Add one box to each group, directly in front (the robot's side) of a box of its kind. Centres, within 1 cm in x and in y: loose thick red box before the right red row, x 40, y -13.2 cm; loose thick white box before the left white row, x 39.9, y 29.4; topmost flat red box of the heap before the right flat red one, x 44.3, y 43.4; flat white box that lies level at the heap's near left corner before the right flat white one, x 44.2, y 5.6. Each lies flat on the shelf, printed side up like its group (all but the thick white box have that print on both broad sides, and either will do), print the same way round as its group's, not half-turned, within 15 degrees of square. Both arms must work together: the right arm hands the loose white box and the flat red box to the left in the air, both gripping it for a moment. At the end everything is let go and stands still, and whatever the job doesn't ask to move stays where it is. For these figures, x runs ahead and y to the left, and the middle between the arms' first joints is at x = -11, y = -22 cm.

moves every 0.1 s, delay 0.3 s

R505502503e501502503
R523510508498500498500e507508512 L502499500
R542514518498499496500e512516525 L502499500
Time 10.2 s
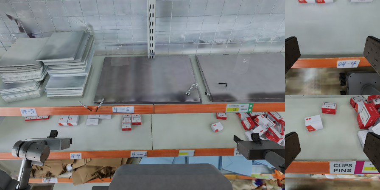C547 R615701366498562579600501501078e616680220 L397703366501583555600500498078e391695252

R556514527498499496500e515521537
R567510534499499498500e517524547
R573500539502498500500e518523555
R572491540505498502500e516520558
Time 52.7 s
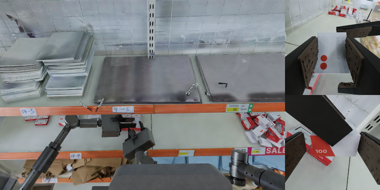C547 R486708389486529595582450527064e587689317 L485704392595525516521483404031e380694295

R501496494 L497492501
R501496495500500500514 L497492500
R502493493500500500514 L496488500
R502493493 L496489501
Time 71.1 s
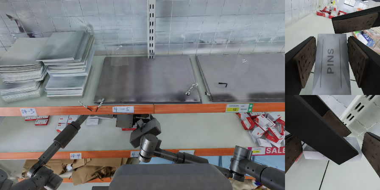C547 R499710400502546589583450525077e587687320 L504709401598518496502471404035e392685322

hold
R501498496 L497495501
R501495492 L495490502
R500493490 L494489502
R500493490 L494488502
R500494491 L495490502
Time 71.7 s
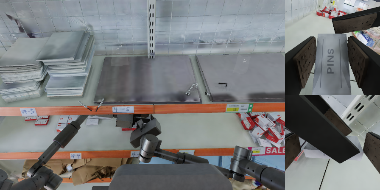C547 R499709399501546589583450525077e587687320 L504707402598519496502471404035e391685323

R500494491 L495490502
R500493491e498504492 L495488502
R500495494e499504492 L496491502
R500498497 L498497501
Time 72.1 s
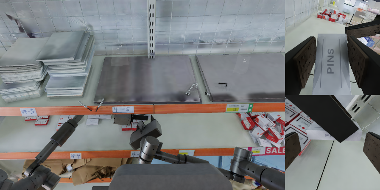C547 R500706395501546589583450525077e587687319 L501703403598519496502471404035e389684323

hold
hold
hold
L486506502501498503490e491500495
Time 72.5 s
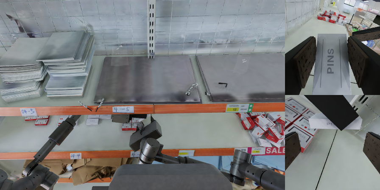C547 R499705393501546589583450525078e587688317 L500701403598519496502471404035e385683322

L449521508502494512490e468499484
L406535511504489522504e443495471
L378538507505486528500e429488459
L373533499505485530490e428481454
L392523493505488527490e440478458
L432511492503493517504e463483472
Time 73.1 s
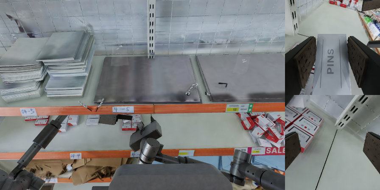C547 R499705393501546589583450525078e587688317 L466711407589545511522479405035e369681314

L472505496501497507500e485492488
L494501498500500501490
hold
L500500500500500500504
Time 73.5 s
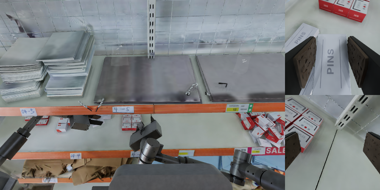C547 R499705393501546589583450525078e587688317 L435717405572566524538493408035e351675302

hold
L500500500500500500490
hold
L500500500500500500504
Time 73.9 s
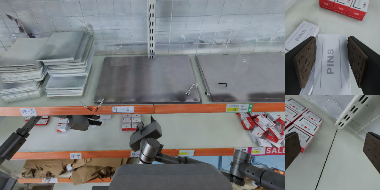C547 R499705393501546589583450525078e587688317 L435717405572565524538492408035e350674301

L503502501501504501500
L507503502502507502490
L510504503502511503490
L512505503502514503504
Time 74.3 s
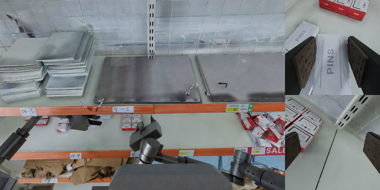C547 R499705393501546589583450525078e587688317 L435717405572565523536493407035e351674303

L508502503501508501500
L508501503501508502490
L511504503502513503490
L508502503501508502504
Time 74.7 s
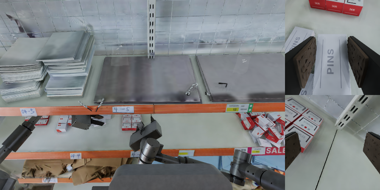C547 R499705393501546589583450525078e587688317 L439718406573567513521497402035e354673311

L507500503501506502500
L508503502502510502490
L506508503501507501490
L504511504501503501504
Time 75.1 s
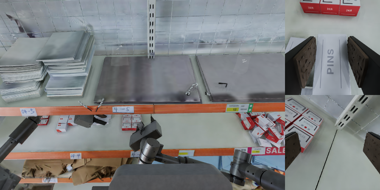C547 R499705393501546589583450525078e587688317 L442720407571570504508498400035e357671318

L502507502
L499505501500500500490
L498506502
L499505502500500500504
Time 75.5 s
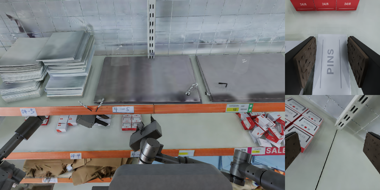C547 R499705393501546589583450525078e587688317 L444724408570572500500500400035e360671322

L500502501
L500501500500500500514
L500500500500500500505
hold
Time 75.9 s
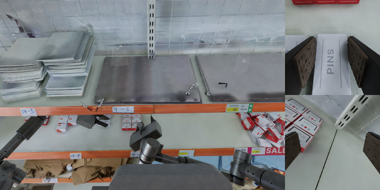C547 R499705393501546589583450525078e587688317 L443726408570572500500500400035e361671322

hold
hold
hold
hold
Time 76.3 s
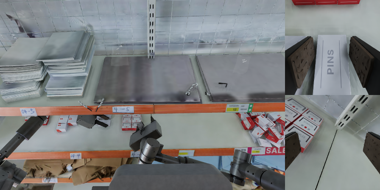C547 R499705393501546589583450525078e587688317 L443726408570571500500500400041e360671321

L497497500508500500500
L495494500517500500500
L495496497519500500500
L494498495518499500500
L496500500509499500500
L498501505
